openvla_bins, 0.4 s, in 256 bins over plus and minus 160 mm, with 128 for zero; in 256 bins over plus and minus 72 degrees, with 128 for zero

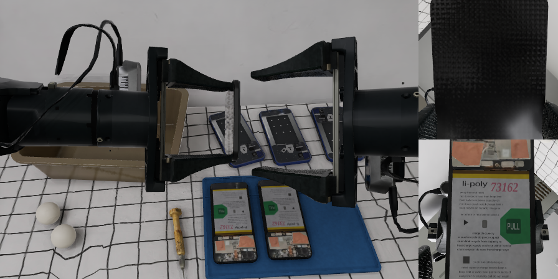R 57 -15 343, -89 0 46, 1 100 4, 85. L 13 -19 379, 97 2 25, 2 -100 -1, 69. Camera 554, -2 -69 -72

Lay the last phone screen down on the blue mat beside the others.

119 128 130 128 128 128 219 128 128 128 128 128 128 73
